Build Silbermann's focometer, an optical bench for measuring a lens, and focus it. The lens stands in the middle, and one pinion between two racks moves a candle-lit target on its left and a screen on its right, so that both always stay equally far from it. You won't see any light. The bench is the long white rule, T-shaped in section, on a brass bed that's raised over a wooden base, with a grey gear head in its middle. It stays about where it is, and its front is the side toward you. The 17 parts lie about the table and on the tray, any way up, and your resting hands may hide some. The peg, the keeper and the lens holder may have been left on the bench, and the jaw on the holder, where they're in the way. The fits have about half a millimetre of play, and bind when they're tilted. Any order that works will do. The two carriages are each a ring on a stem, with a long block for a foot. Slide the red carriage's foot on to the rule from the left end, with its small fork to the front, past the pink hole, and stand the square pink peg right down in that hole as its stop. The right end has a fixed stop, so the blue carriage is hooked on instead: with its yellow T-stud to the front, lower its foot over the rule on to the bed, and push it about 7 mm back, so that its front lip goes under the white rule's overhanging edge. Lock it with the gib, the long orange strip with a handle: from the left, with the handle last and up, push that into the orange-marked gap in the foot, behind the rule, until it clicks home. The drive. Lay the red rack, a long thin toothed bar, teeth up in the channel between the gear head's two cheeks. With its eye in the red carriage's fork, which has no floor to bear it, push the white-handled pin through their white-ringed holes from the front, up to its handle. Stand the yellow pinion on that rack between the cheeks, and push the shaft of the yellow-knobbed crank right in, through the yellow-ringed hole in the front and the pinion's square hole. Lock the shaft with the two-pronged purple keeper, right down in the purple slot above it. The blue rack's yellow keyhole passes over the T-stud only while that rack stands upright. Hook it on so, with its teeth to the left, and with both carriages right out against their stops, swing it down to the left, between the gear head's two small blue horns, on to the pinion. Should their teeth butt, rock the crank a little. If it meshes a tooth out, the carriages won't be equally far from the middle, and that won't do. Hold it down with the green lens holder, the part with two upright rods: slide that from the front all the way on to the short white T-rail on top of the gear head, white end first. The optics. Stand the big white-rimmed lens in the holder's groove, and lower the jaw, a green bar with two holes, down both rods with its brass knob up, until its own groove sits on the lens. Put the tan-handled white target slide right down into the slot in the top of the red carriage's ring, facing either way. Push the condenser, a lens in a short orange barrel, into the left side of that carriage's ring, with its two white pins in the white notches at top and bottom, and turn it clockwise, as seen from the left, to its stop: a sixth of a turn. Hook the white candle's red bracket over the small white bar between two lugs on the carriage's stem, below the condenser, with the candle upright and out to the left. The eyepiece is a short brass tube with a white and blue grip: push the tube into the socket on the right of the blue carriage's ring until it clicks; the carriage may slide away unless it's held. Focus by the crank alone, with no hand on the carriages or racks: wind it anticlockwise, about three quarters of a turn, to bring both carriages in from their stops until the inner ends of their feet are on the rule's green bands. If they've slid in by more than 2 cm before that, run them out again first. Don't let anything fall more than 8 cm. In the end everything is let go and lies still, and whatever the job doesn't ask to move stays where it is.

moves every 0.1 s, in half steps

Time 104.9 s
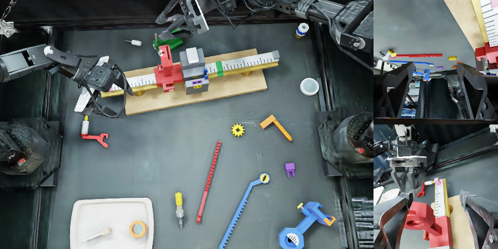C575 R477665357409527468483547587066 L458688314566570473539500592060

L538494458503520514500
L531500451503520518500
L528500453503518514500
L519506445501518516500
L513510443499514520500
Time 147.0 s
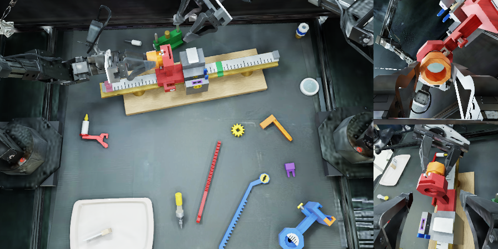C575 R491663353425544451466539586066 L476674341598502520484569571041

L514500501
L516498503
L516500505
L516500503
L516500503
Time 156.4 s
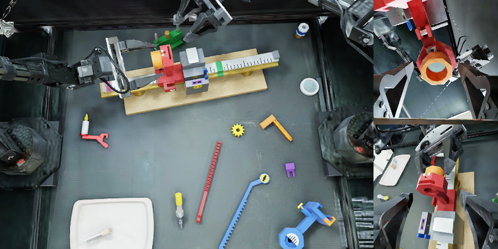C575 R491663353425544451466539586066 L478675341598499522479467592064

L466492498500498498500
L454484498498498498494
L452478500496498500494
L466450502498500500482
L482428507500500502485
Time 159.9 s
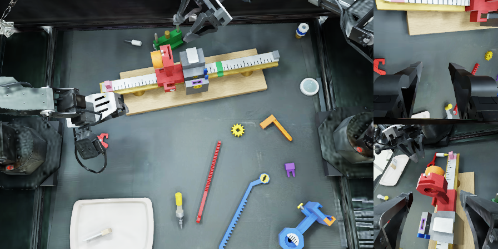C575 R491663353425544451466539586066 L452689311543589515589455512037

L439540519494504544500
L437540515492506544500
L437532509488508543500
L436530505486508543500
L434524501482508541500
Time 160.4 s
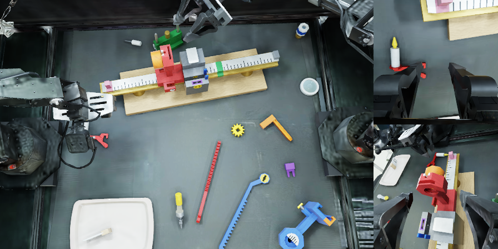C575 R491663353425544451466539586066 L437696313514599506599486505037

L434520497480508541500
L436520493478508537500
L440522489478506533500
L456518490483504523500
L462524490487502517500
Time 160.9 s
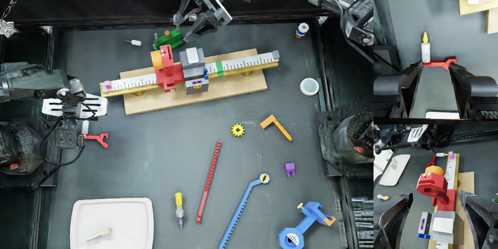C575 R491663353425544451466539586066 L426700310492600494600508498037

L466530490491502516500
L468530492491500514500
L474526495493500512500
L480520497494498508500
L484520497496498506500
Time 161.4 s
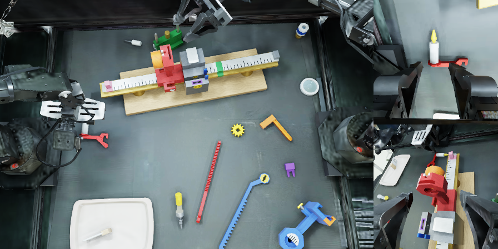C575 R491663353425544451466539586066 L422704309488599491599512496037

L486520497498498506500
L486522497498498506500
L486522497498498506500
L488516497498498506500
L492510500
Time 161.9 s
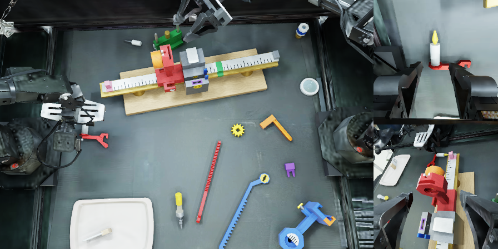C575 R491663353425544451466539586066 L422706309488599490599512496037

L492508500
L492508500
L492506500
L492506502
L492506500
L492506500
L492506500
L492506500
L492506502
L494504502
L494504502
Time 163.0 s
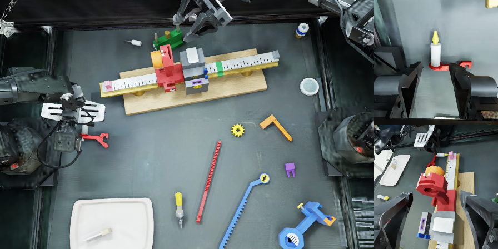C575 R491663353425544451466539586066 L421707309486599490599513496037

L494502502
L494502502
L494502502
L496502502
L496502502
L496502502
L496502502
L496502502
L498502502
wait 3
L500506500
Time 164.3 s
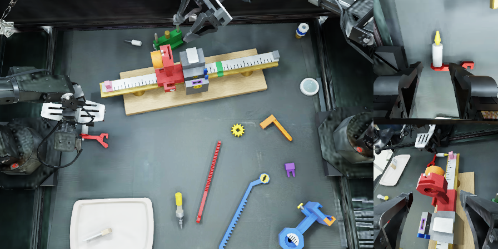C575 R491663353425544451466539586066 L421708309485598489599514496037

L496512498500502500500
L496516496
L494518496
L494520496498504502500
L494518496
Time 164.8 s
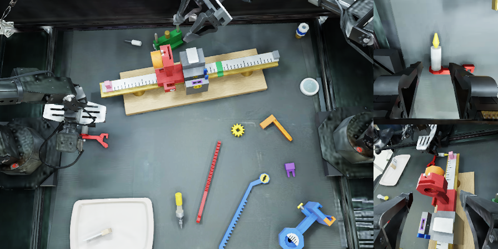C575 R491663353425544451466539586066 L421710309485598490599514496037

L494518496
L494518496
L492516496
L494516496
L494518496
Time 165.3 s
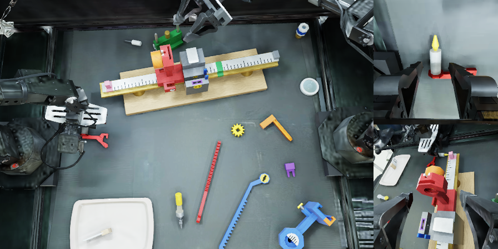C575 R491663353425544451466539586066 L421714309485598489599514495037

L492514496
L492516494
L492518494
L492514494
L494512494
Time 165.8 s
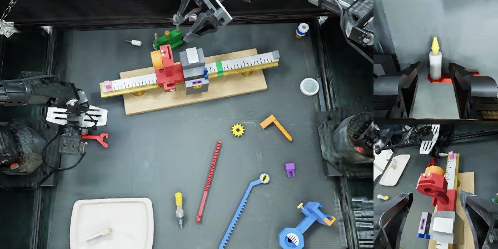C575 R491663353425544451466539586066 L420716308485598490599514495037

L492514494
L492514494
L494512494
L494508494
L494506496
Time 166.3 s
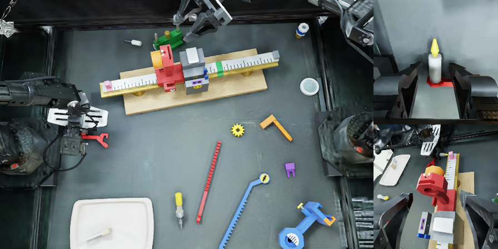C575 R491663353425544451466539586066 L420718308485598490599514495037

L492506494
L492504494
L494504496
L494502496
L494502496
L494502496
L494502496
L494502496
L494502496
L496502496
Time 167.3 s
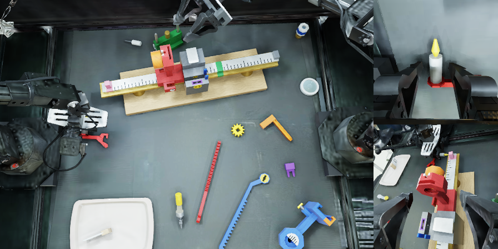C575 R491663353425544451466539586066 L420719308485598489599514495037

hold
L500500500
hold
hold
hold
L498498498500498500500
L498496496
L498498496
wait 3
L502498500502500498463
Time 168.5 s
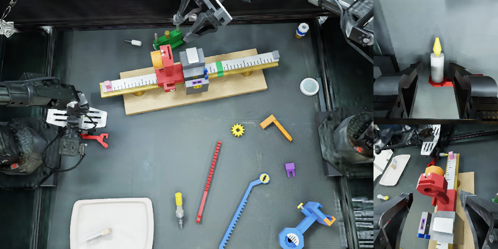C575 R491663353425544451466539586066 L419718308485598489599515495030

L500500500502500498463
L500500500500500500478
L502500500500500500487
L500500500500500500487
L500500500500500500487
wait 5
L506480502
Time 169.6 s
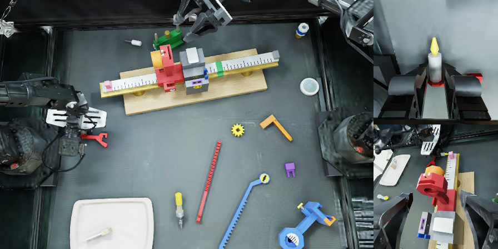C575 R491663353425544451466539586066 L419718308485598489599515496014

L512460505502502496490
L522436509
L527420511
L533406516502500500490
L537396520
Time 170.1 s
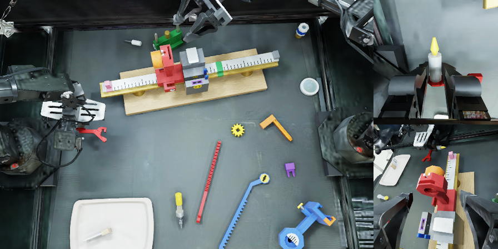C575 R491663353425544451466539586066 L422703309485598489599514496014

L527404525506498506490
L514416531511494511490
L496440538519488519490
L484458545523486525490
L479466549527484525490
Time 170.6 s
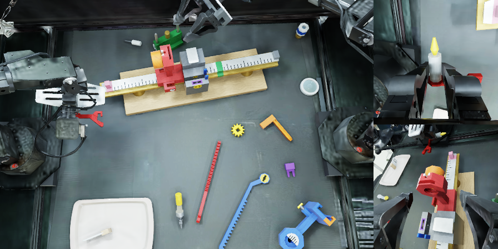C575 R491663353425544451466539586066 L421690316472596498596528507014

L477466553531484526490
L481464551533484524490
L481462551535484522490
L485458551535484520490
L485458549535484518490
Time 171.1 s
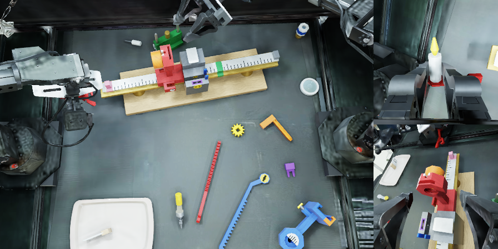C575 R491663353425544451466539586066 L415683326454588515587540530014

L487454549537484516490
L490454548537484516490
L494450546539486514490
L494448544539486514490
L496446542541486512490
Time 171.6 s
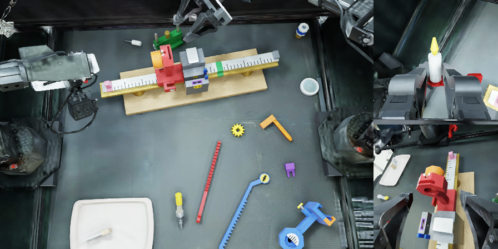C575 R491663353425544451466539586066 L410673335441575530576539552014

L496446542542484510490
L500444540542486510490
L500444538542486508490
L502444534544488508490
L504442532544488506490
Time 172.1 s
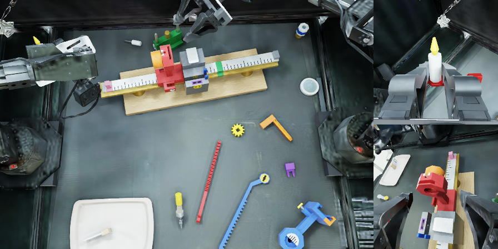C575 R491663353425544451466539586066 L408663342431559543565525571014

L517452529542496508490
L527464527542502508490
L545486520537514512490
L557502517535520516490
L568516511533528516490
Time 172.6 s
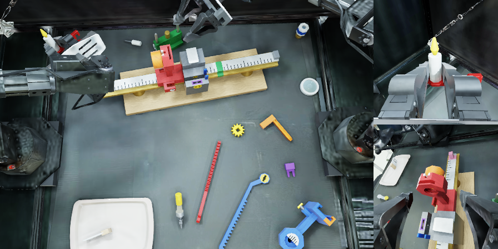C575 R491663353425544451466539586066 L415660346429538560567510573014

L574522510531532516490
L578526504529536514490
L578528500527538513490
L579530492525540511490
L579532488526540509490
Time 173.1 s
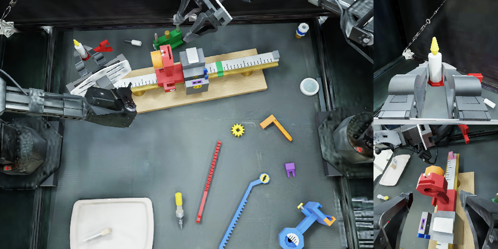C575 R491663353425544451466539586066 L431667345445518581583505555014

L579532484524540507490
L577534480524542507490
L553520485516530503490
L549520482514528503490
L551524481512528503490
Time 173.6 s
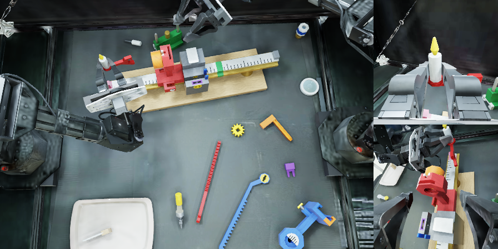C575 R491663353425544451466539586066 L444675341465505594594502535014

L545520482510526503490
L545514484508522500490
L541510490508518500490
L538506492506514498490
L534502492506512496490
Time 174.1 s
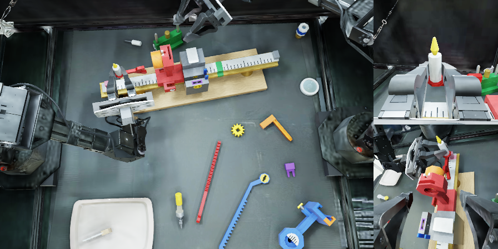C575 R491663353425544451466539586066 L451679339477500597597503523014

L530498496504508496490
L530496502502506496490
L528494503
L524496505
L520494505
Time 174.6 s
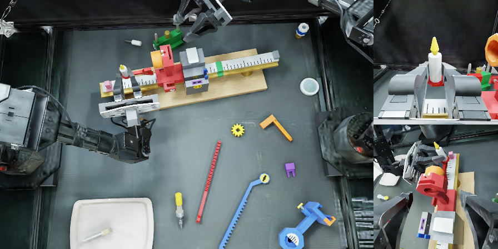C575 R491663353425544451466539586066 L455680339480499598598503520014

L520492503
L516492501
L512494499502502500490
L510492499
L510492501
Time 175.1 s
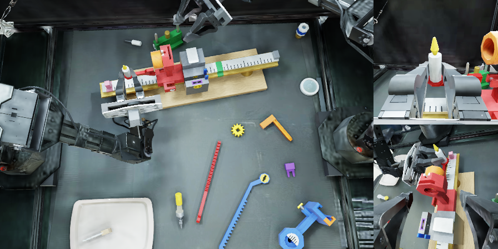C575 R491663353425544451466539586066 L456680339480499598598503520014

L508492500
L508490500
L508490500
L508490500
L508490500
L510490501
L508490500
L508490500
L508490500
L508490500
L508490500
L508490500
L506492498
L506492500
L506492500
L506492500
L506492500
L506492500
L504492500
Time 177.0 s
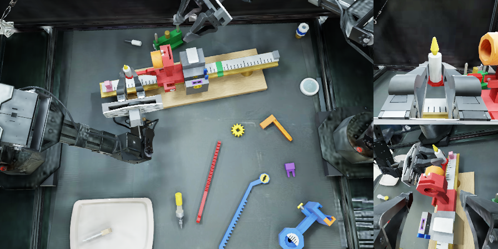C575 R491663353425544451466539586066 L457679339481499598598503519014

L504494500
L502494500
L502496500
hold
L502492504494498496490
L504488508488498493490
L503484512482496491490
L501484512484496491490
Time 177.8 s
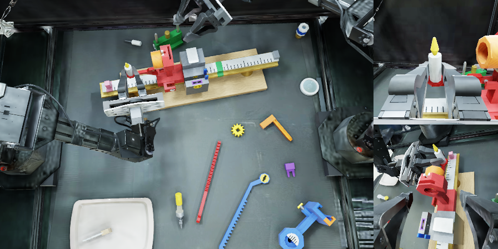C575 R491663353425544451466539586066 L458678339480505598598503519014

L503490510490496493490
L510498507496498498490
L510498507
L506498504
L502498504
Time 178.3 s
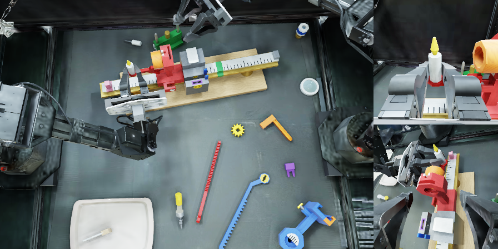C575 R491663353425544451466539586066 L459678340480508598598503520014

hold
hold
hold
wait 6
L504500502500502502490
L508500506502502504490
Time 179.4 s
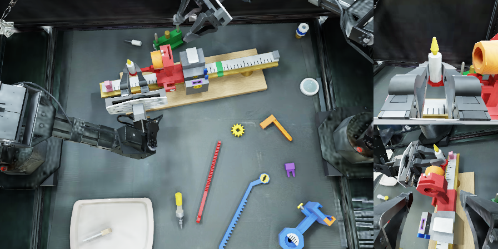C575 R491663353425544451466539586066 L460678341480508598598503520014

L512500505
L512502505
L514502503
L512502505
L510502503
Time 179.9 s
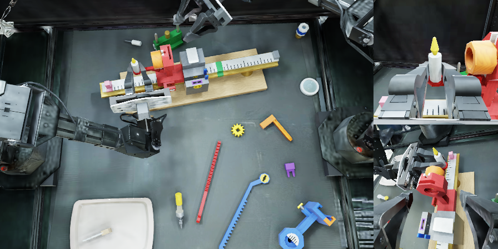C575 R491663353425544451466539586066 L462677341480508598598504519014

L506502502
L504502500
hold
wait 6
L498506502
L498512502498498498490
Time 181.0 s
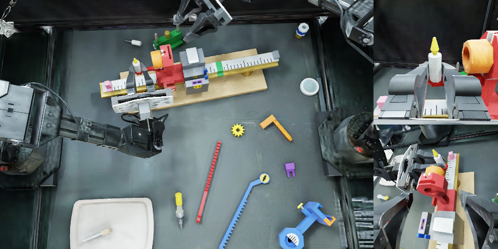C575 R491663353425544451466539586066 L463678341480507598598504520014

L498512502
L500514502
L500518502
L500516502
L500512500
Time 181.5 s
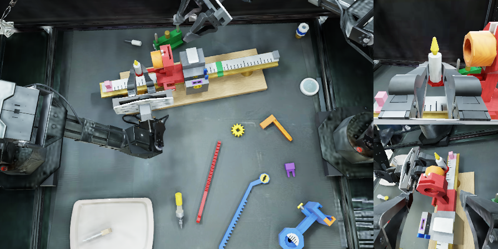C575 R491663353425544451466539586066 L463681341480508598598504520014

L500512500
L498508500
L498504500
L498504500
L500504500
L500504500
L500504500
L500504500
L500504500
L500504500
L500504500
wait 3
L500502500500502500526
L500502500500502500526
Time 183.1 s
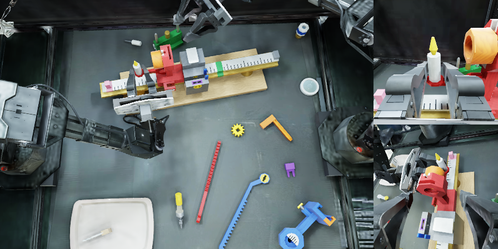C575 R491663353425544451466539586066 L463682341480509598598503520027

L498502500500502500520
hold
hold
L496498500
L496498500
L498498500
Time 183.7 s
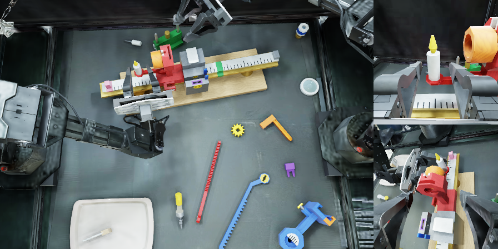C575 R491663353425544451466539586066 L463682341480509598598503520038

L498498500
L498496500
L498498500
L498498500
L498498500
L498498500
L498498500
L496498500
L498498500
L498496498
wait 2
L505496484
L510496470
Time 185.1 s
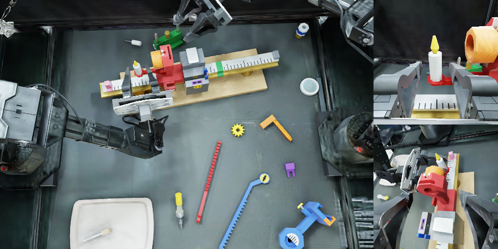C575 R491663353425544451466539586066 L463682341479508598598503520038

L512486455498498494500
L517478443495498488500
L511478448491496482500
L504480456485494473500
L498480470482490467500
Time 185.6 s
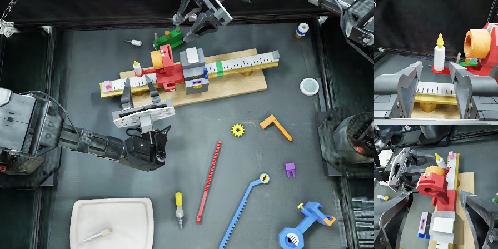C575 R491663353425544451466539586066 L463680332476516596597495525038

L495482478480488463500
L495482480478488461500
L497482480476488459500
L499482478476488459500
L501482474476490459500
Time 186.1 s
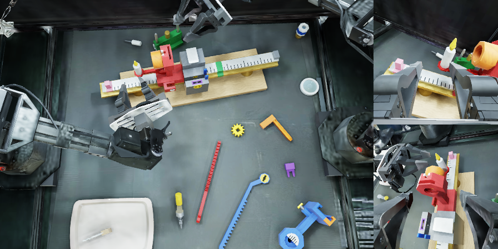C575 R491663353425544451466539586066 L460678328473537589590476537038

L503482472476490459500
L506480470476490459500
L508478470474488459500
L508478466474488459500
L510476466474488459500
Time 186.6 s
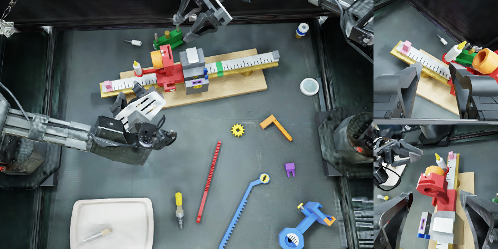C575 R491663353425544451466539586066 L459675323478558578576461551038

L512474467474488459500
L514472465474488457500
L514472465474488459500
R475490489504502508493 L514470463474488459500
R447484477507502518493 L516466461474488459500
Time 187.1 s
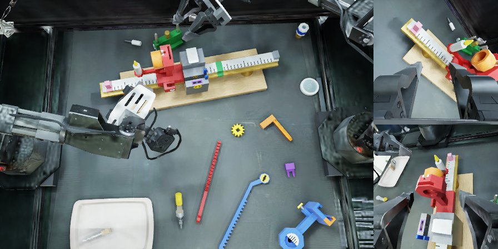C575 R489662353423543452466537587062 L459671316488576564558453566038

R425476470511504527487 L516466461474490461500
R416474466510506531490 L518464463476490463500
R433482477507506524494 L516470469481494471500
R435480483509508522489 L516470471481494471500
R429474480511510525489 L518466467480492469500
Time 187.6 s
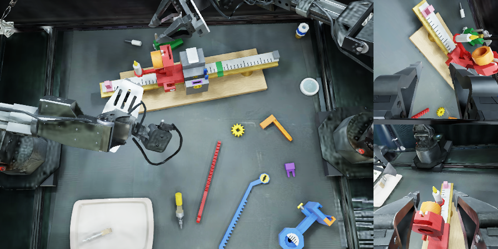C575 R474656349414530459465522591043 L460666309500585552543453577038

R435472483511512525494 L518468469479494471500
R431472472511512525493 L518464469479494471500
R427470472511514525493 L518462467478492469500
R433474475509514520500 L518462469479494471500
R429476474511516519500 L516458467479494471500
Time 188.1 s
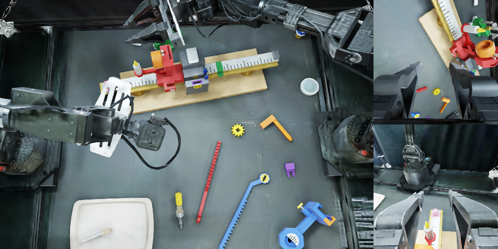C575 R459651345406517471472507596034 L461661303513591540531458585038

R423478478515520521500 L516454465478492469500
R433482479513516517500 L516458469479494473500
R431490478515516513500 L516454465477494473500
R425496486519520511500 L516448461476492469500
R438496489516518509500 L516454469479494473500
